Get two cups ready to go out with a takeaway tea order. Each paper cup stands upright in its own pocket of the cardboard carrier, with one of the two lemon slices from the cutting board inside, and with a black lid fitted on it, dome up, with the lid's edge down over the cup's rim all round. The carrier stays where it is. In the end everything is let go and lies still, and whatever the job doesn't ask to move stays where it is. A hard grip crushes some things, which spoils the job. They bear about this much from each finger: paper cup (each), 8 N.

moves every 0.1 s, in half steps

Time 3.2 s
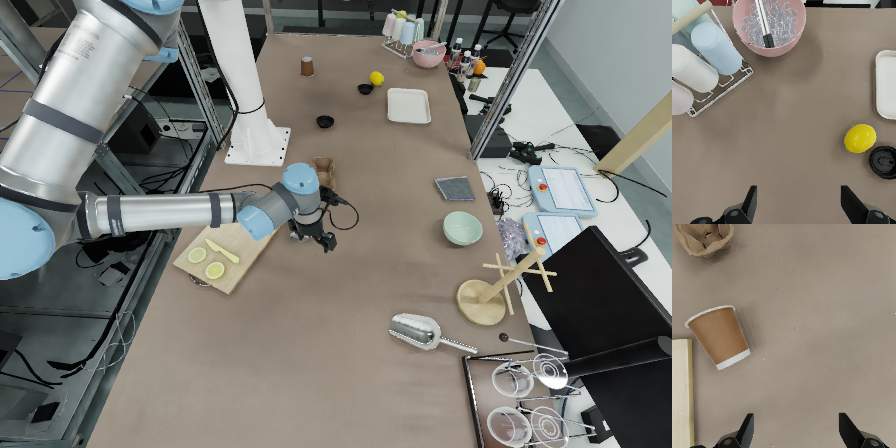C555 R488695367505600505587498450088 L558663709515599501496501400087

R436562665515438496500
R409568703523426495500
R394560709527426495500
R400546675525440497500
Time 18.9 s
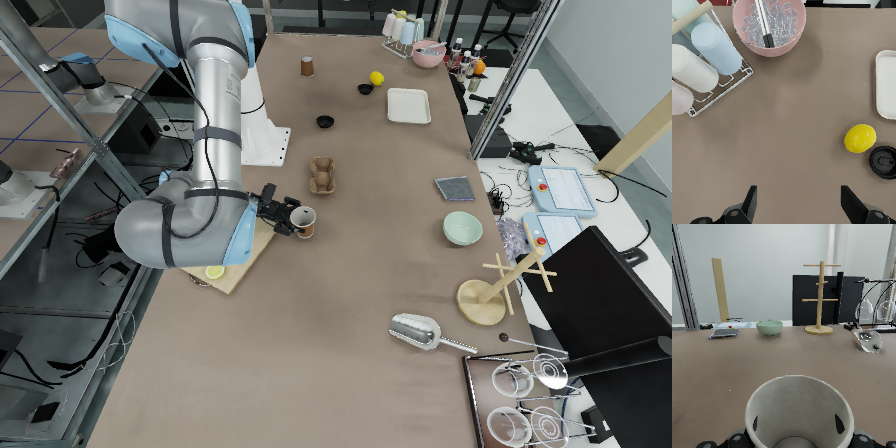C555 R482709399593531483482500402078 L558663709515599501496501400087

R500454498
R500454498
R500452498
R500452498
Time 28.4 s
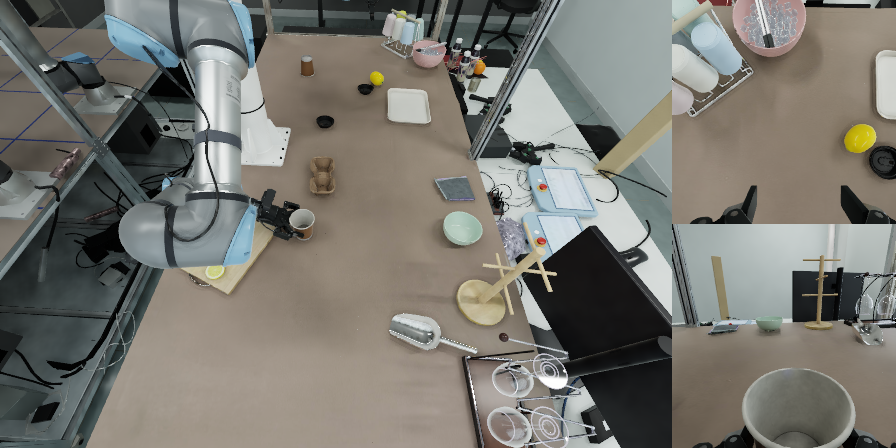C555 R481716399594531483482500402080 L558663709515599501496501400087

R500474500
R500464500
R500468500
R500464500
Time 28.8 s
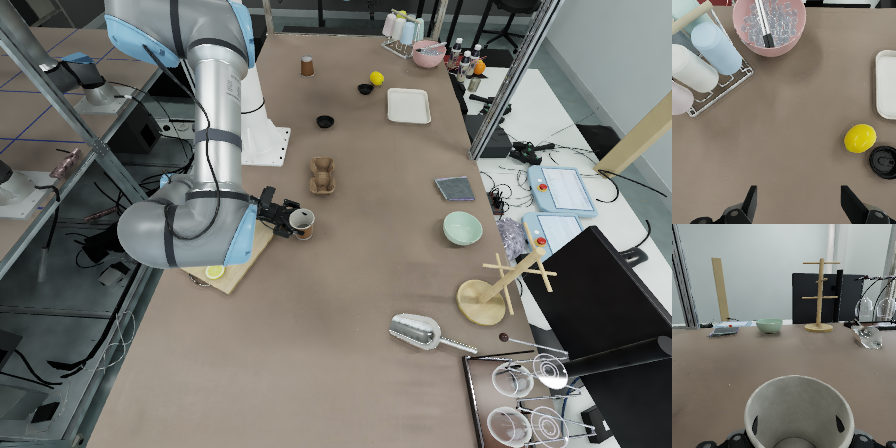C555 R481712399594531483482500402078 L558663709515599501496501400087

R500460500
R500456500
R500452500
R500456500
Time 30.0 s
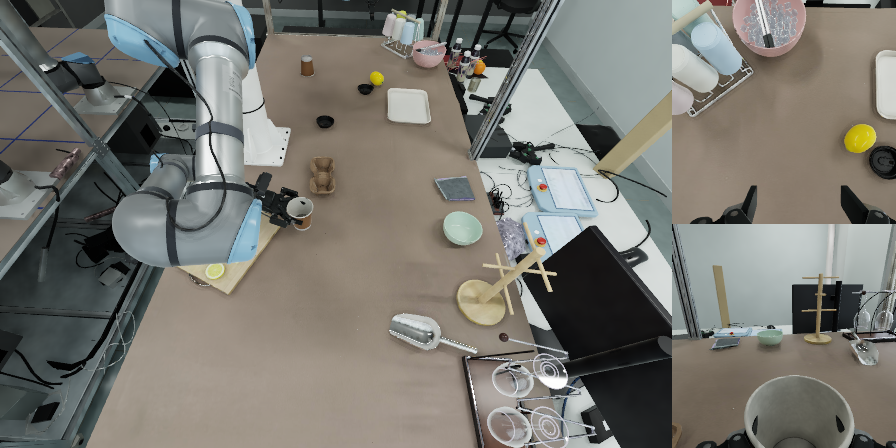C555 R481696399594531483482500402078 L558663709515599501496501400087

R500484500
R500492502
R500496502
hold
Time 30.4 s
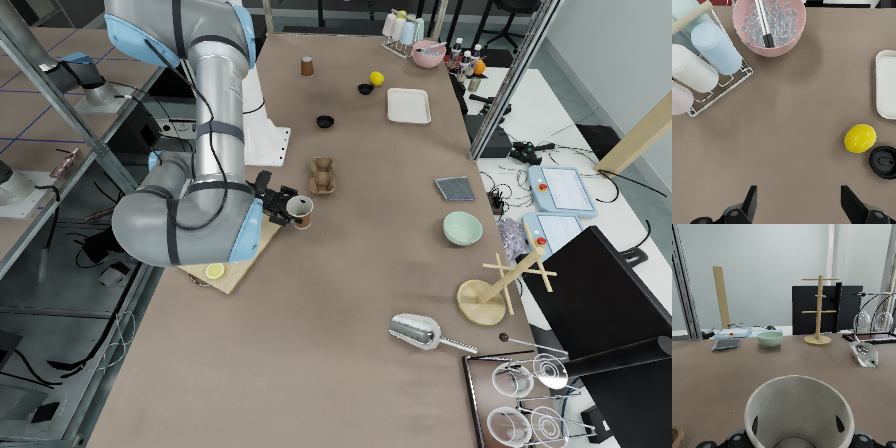C555 R481695399594531483482500402078 L558663709515599501496501400087

hold
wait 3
R502502514500502500500
R510504552498508500500
R524500602496516500500
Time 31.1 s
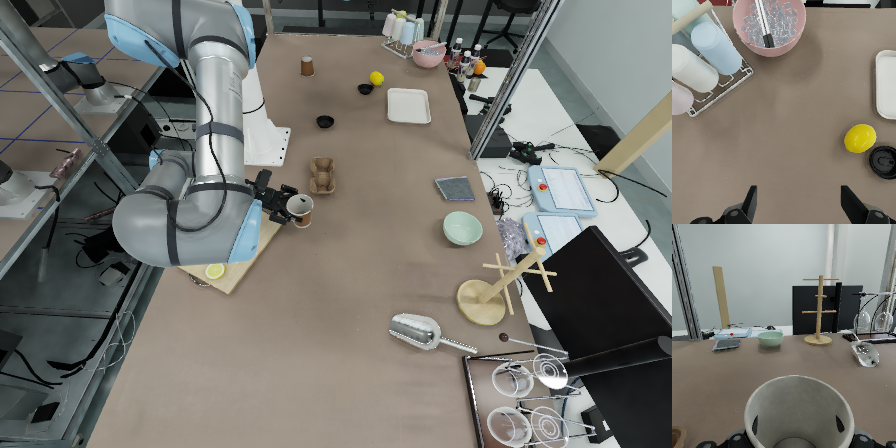C555 R481695401593531482481500402078 L558663709515599501496501400087

R543492646496520500500
R558482668496522500500
R560476652496520500500
R547478610498514500500
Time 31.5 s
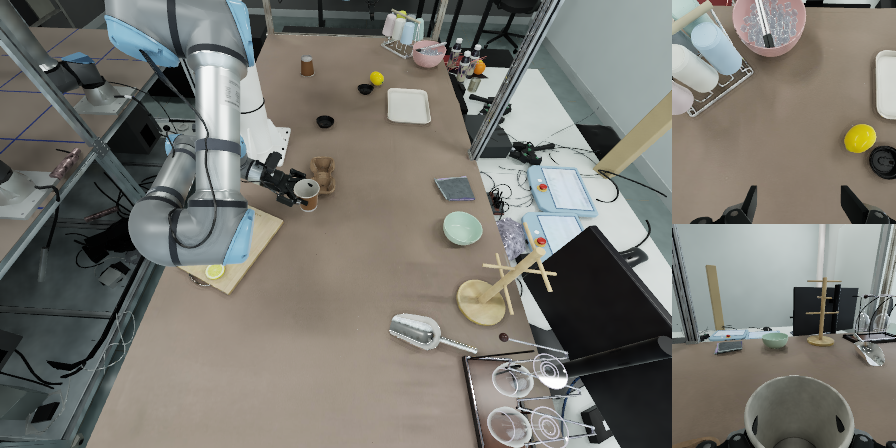C555 R486693419591530473472499404078 L558663709515599501496501400087

R532484568498508500500
R518490536
R510496517
R505498507
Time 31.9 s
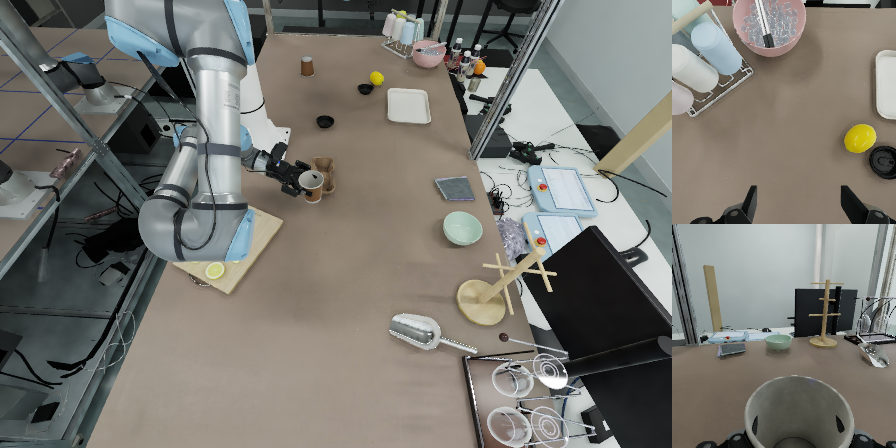C555 R489692426591530471470498405078 L558663709515599501496501400087

hold
hold
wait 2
R507510529
R522524597502504500500
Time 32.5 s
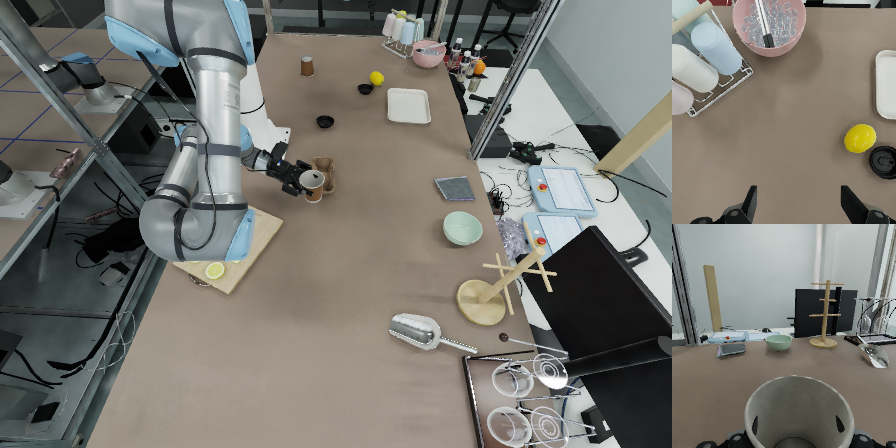C555 R490692427591530471470498405078 L558663709515599501496501400087

R544532668
R554526690502506500500
R546518657
R533508607
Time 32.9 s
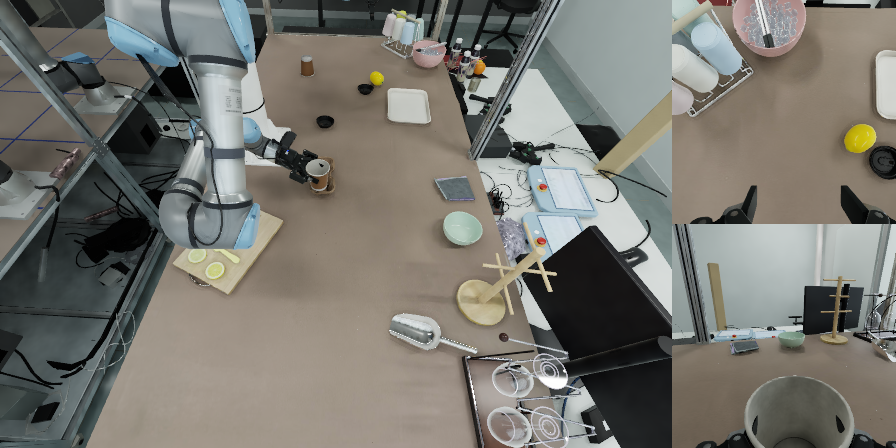C555 R495695446590530469468499405078 L558663709515599501496501400087

R519502561
R509500529
R503500512
R501500506
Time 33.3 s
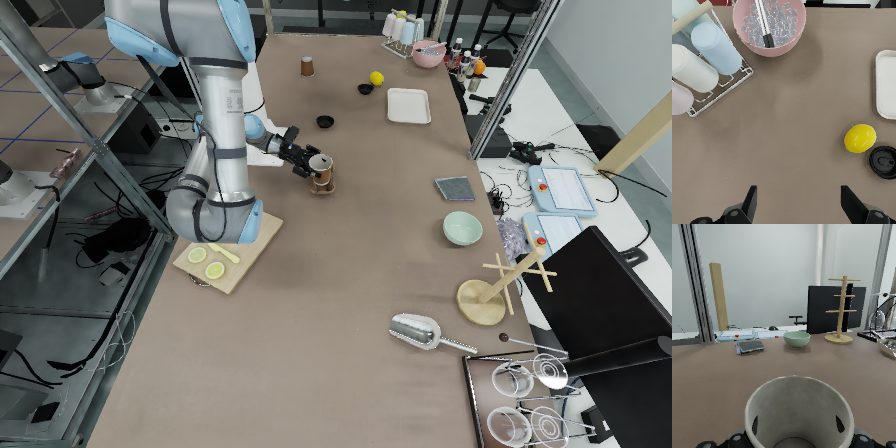C555 R497696451590530468467499406078 L558663709515599501496501400087

hold
hold
hold
hold
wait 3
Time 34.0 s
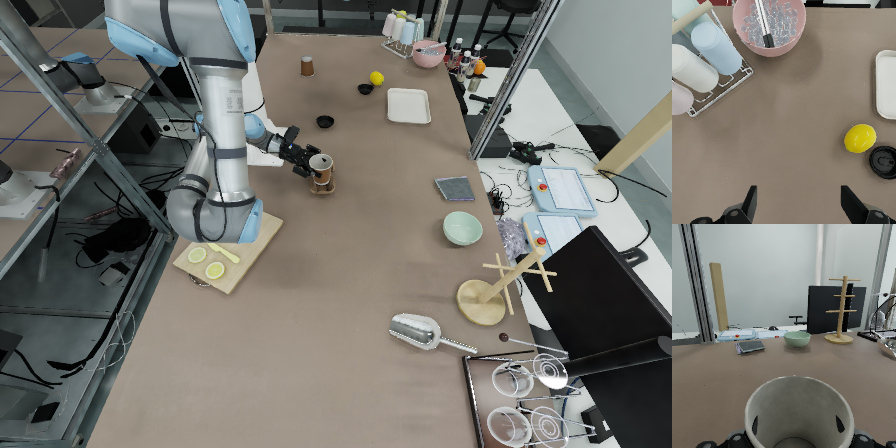C555 R497696451590530468467499406078 L558663709515599501496501400087

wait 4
R500524504
R503570506
R503594508
R505582507
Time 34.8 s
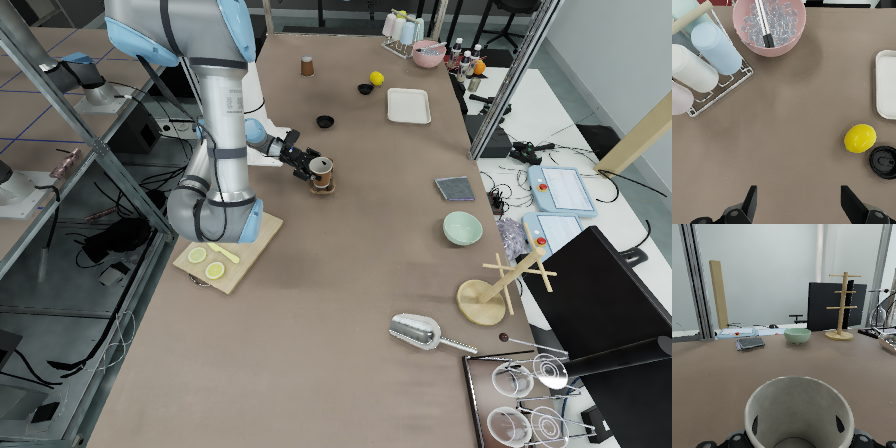C555 R497702452590531468467499406078 L558663709515599501496501400087

R503560504
R504534502
R504518500
R502508500
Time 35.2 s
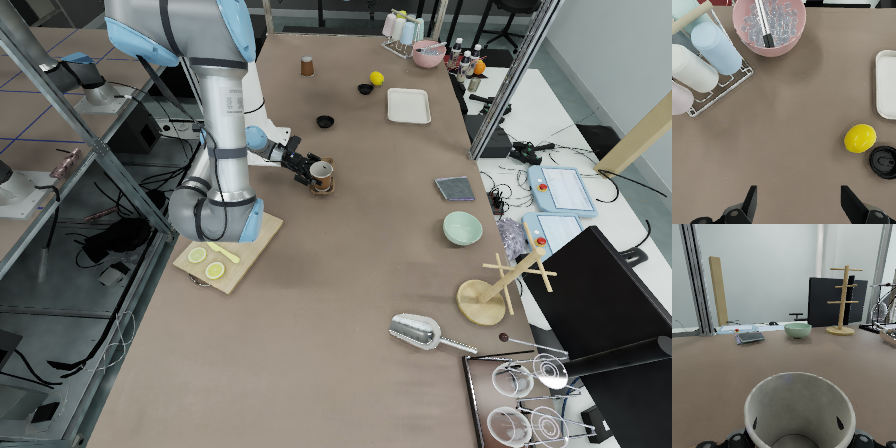C555 R497707452590531468467499406078 L558663709515599501496501400087

R502504500
hold
hold
hold
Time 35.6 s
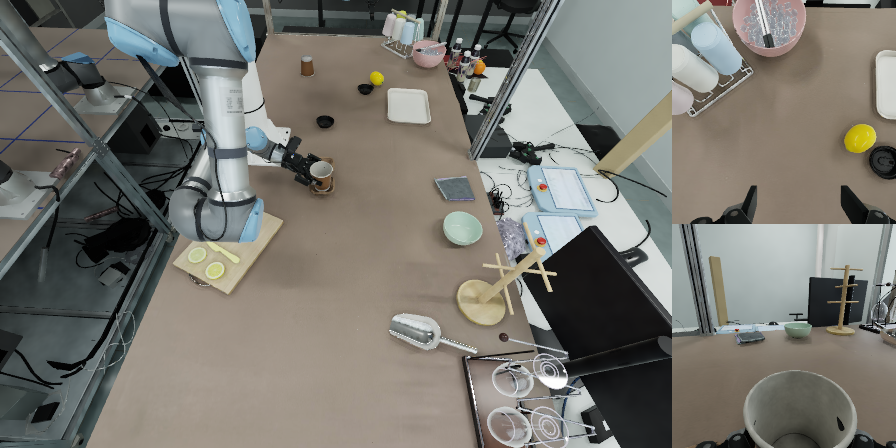C555 R497708452590531468467499406078 L558663709515599501496501400087

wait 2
R500498500500500500506
R500498500500500500506
R500498500500500500506
R500498500500500500506
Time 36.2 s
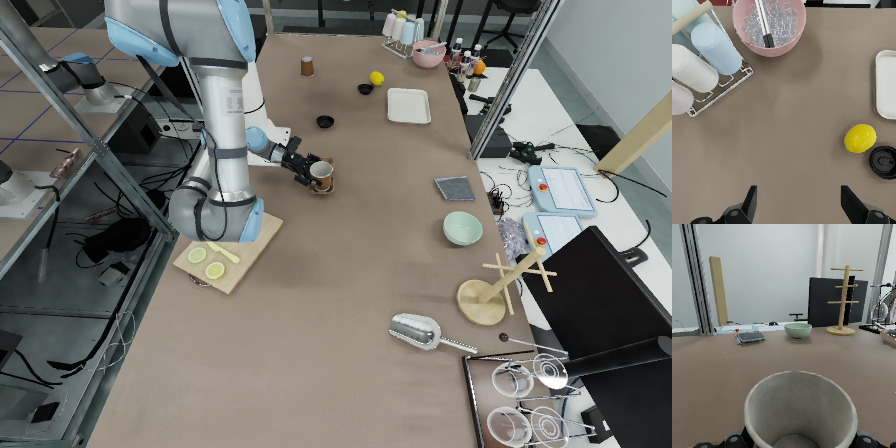C555 R497707452590530468467499406083 L558663709515599501496501400087

hold
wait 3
R487498505
R477496507
R466496512
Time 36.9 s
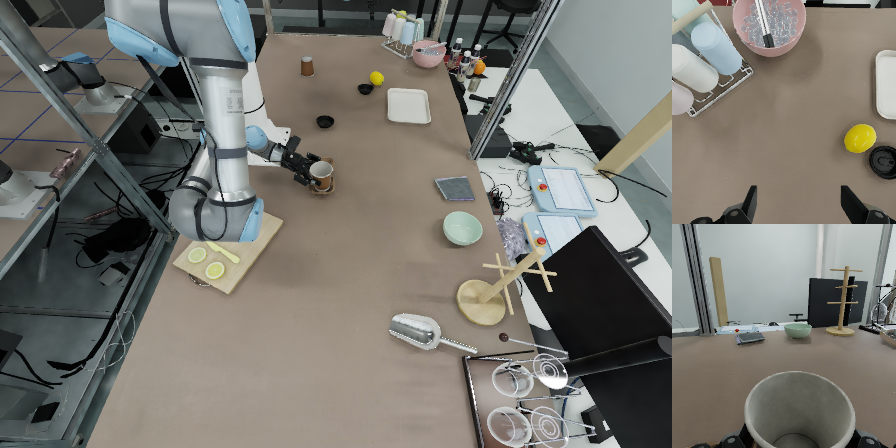C555 R496707452590530468467499406084 L558663709515599501496501400087

R466496512
R464496512
R466494512
R466494512
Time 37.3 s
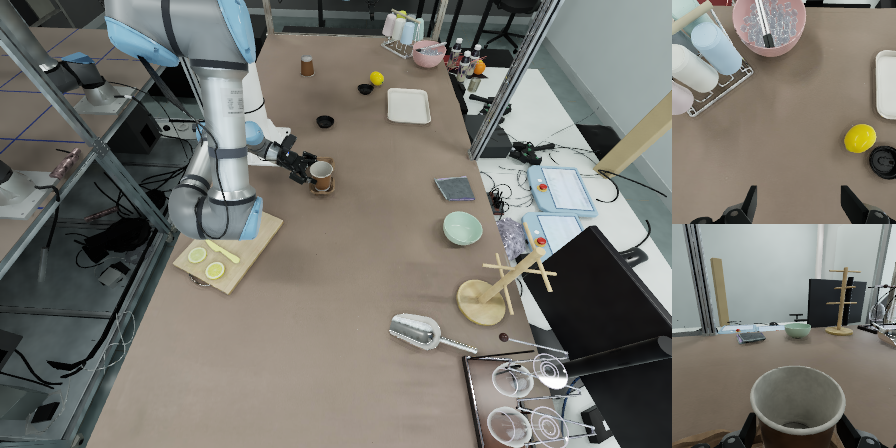C555 R492706454590530468467499405084 L558663709515599501496501400087

R468494512
R471496511
R473496509
R475496509
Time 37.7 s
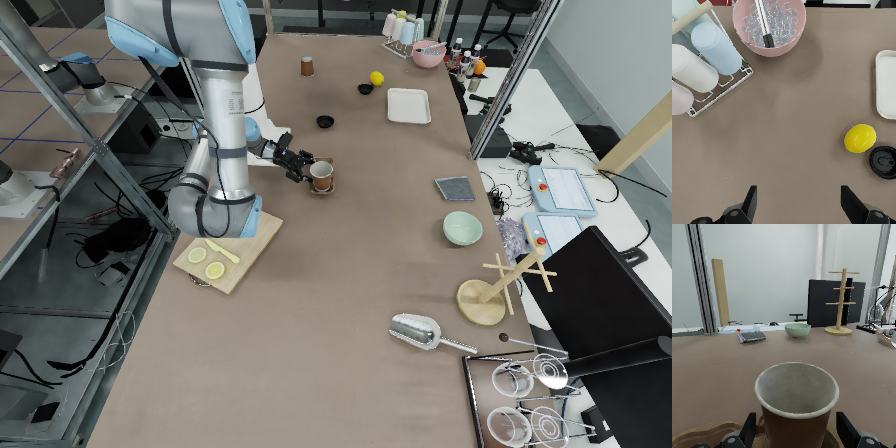C555 R489706455590530469467499405084 L558663709515599501496501400087

R477496507
R479498508
R481498506
R483498506
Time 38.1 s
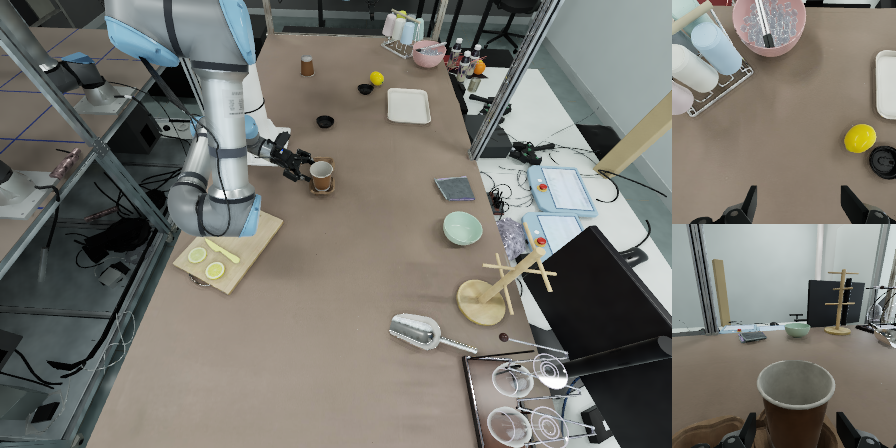C555 R486705456590530469467499405084 L558663709515599501496501400087

R485498504
R485498504
R487498505
R487498505
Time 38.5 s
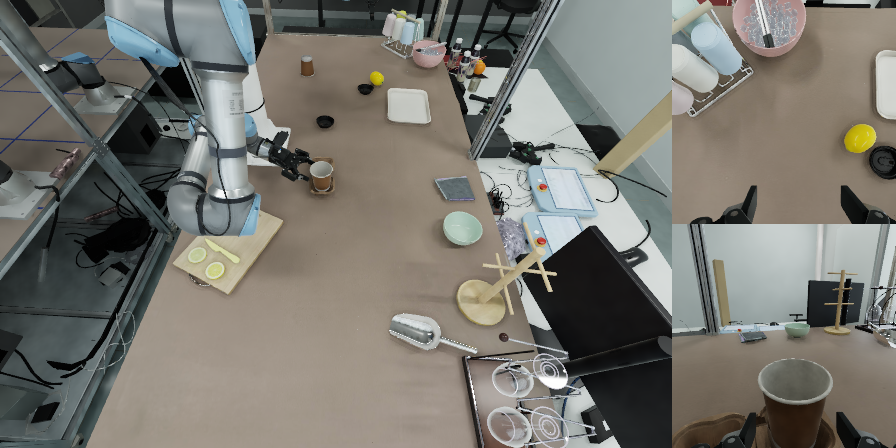C555 R485705456590530469467499405084 L558663709515599501496501400087

R489500505
R490500503
R490500503
R490500503
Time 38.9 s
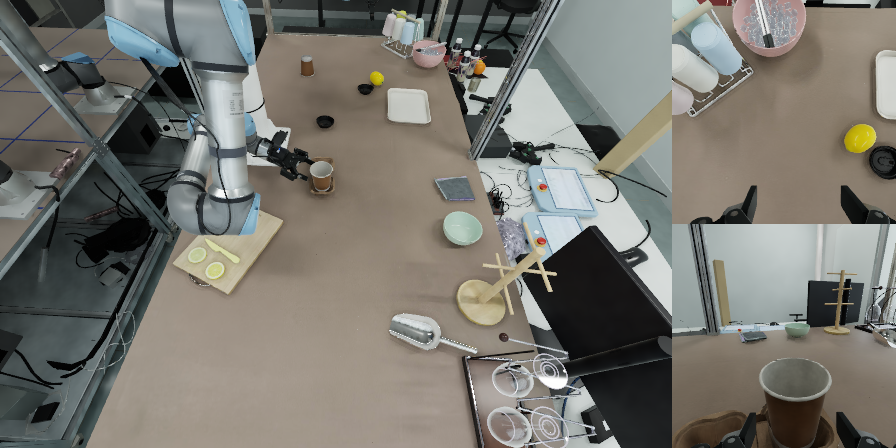C555 R484705457590530469467499405084 L558663709515599501496501400087

R492500503
R492500503
R492500503
R492498503
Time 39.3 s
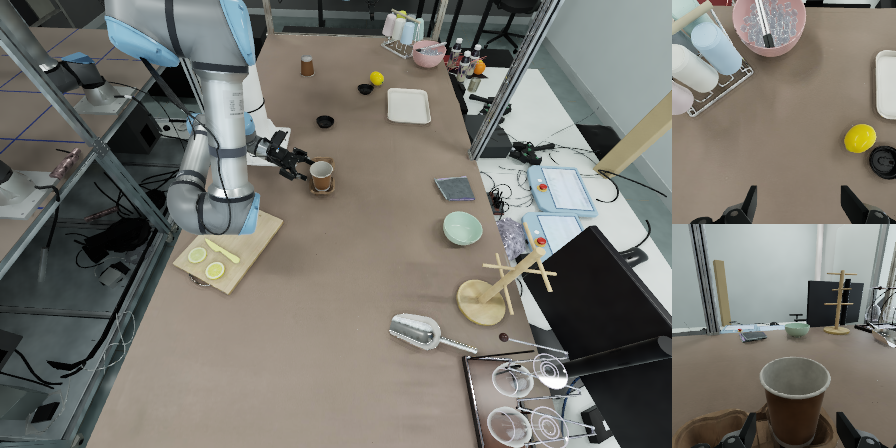C555 R483705457590530469467499405084 L558663709515599501496501400087

R490498503
R490498503
R492500503
R494500501
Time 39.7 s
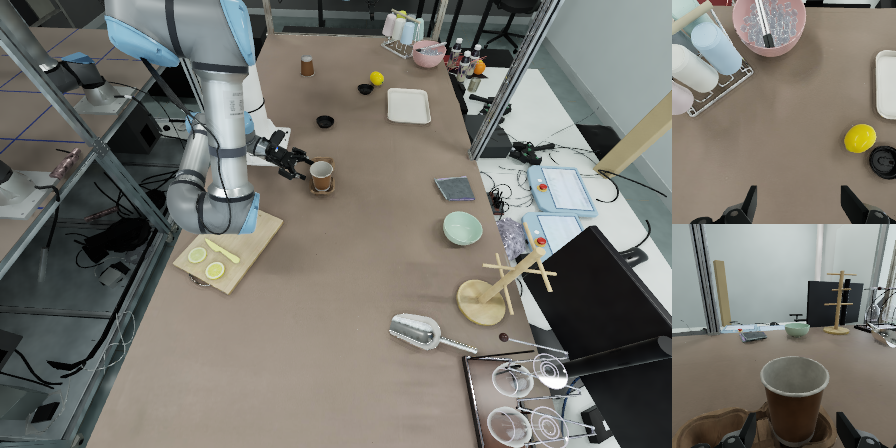C555 R482704457590530469467499405084 L558663709515599501496501400087

R496500502
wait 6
R495502493502500500500
R479504477510504501500
R456506450522508505500
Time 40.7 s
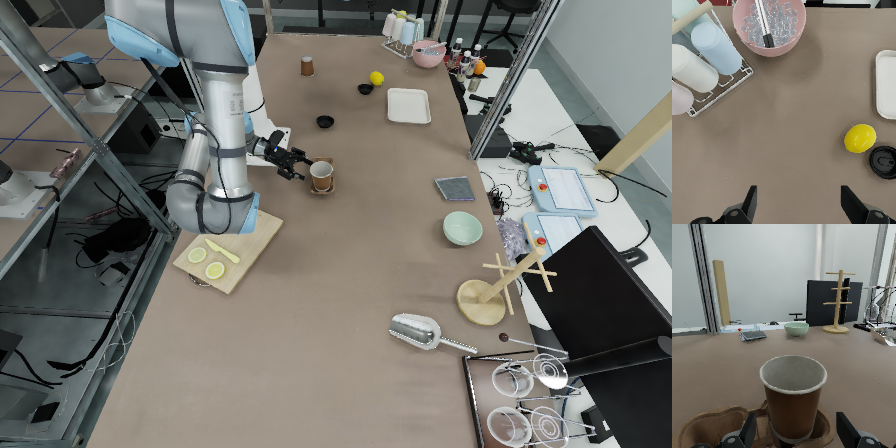C555 R481704457590531468467500406084 L558663709515599501496501400087

R427506419535514508500
R403504390547520512500
R382494363559526515500
R370482345566534518500
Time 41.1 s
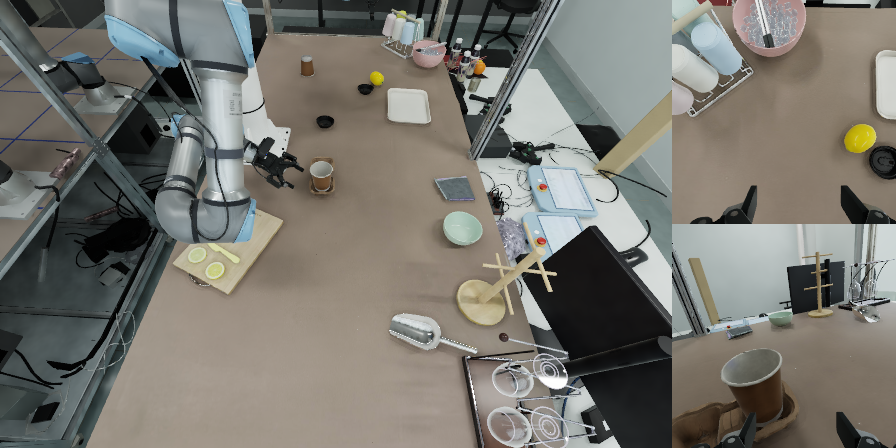C555 R470705445586541468460515410084 L558663709515599501496501400087

R365464333572540521500
R369446331576548525500
R378426338573554527500
R391408354571558529500
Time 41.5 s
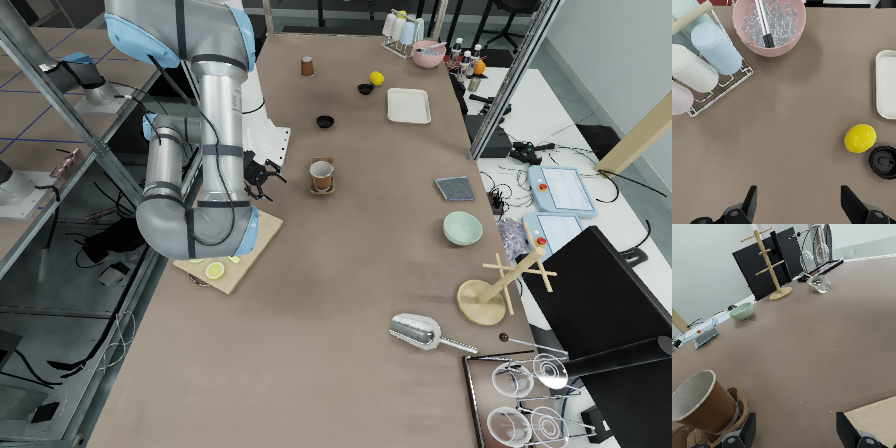C555 R454700425575558469442536427084 L558663709515599501496501400087

R404394374565562528500
R418386395557562527500
R431382419549562526500
R445384441541558525500
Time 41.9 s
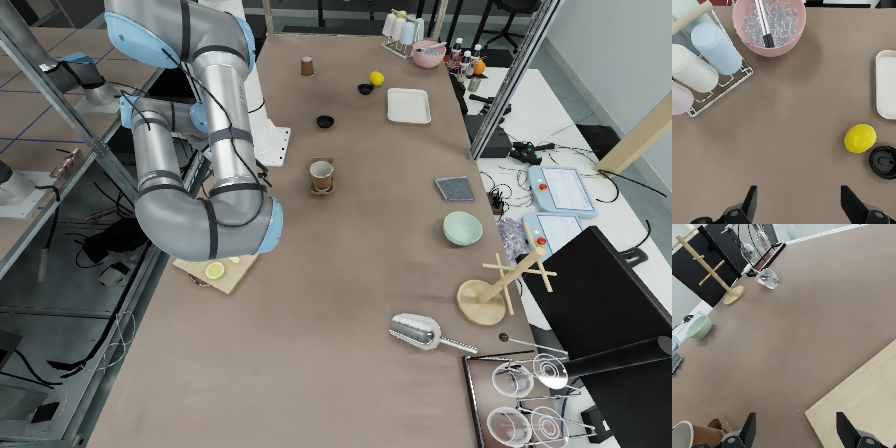C555 R443687411559574469422543455084 L558663709515599501496501400087

R456394460532552522500
R467408476524542517500
R475432487516530514500
R485454494511520509500
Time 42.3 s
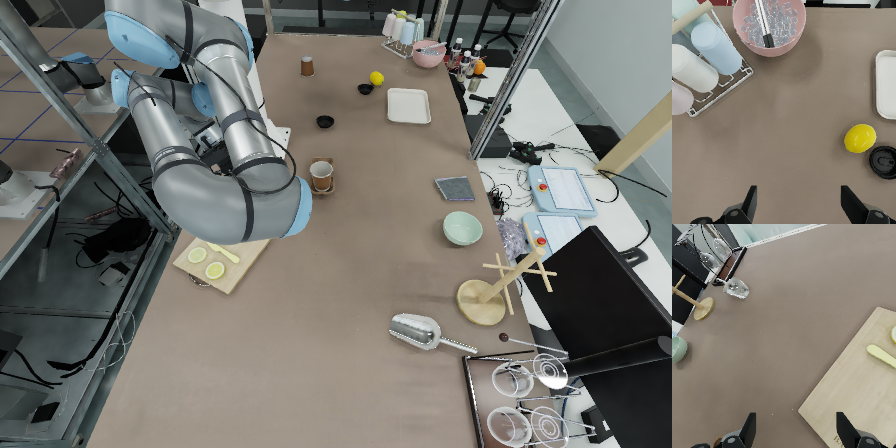C555 R438676407547582468412541475084 L558663709515599501496501400087

R492474497505512505500
R496486500504506502500
R498494500
hold
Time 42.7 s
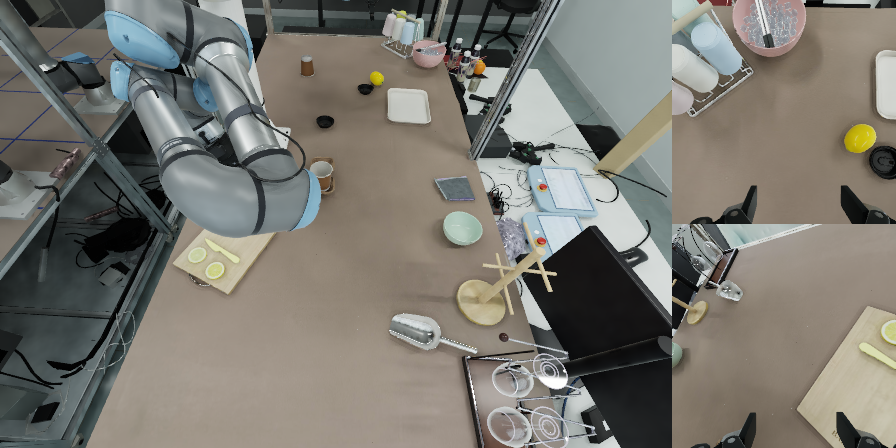C555 R437673407545583468411540479084 L558663709515599501496501400087

hold
hold
R498502498
R493510495500504502500
